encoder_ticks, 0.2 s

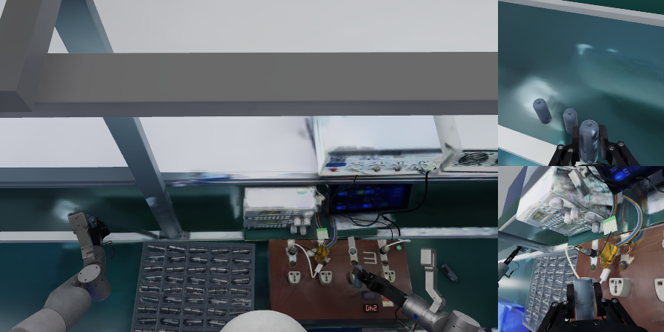R joints -60 43 44 -127 94 45 17, 305 -262 253, 63 65 -43, 17 -65 -74, 21. L joints -53 71 100 -89 -97 -22 31, 490 503 99, 82 31 -49, 36 -93 1, 21. Camera 47 39 1351, 46 -1 -89, 0 -100 1
1367,2533,2554,600,3121,2563,2246,21,1445,2861,3188,1039,941,1795,2401,21

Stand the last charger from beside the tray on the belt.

1449,2557,2422,573,3172,2498,2215,8,1510,2780,3199,1138,1033,1618,2394,8
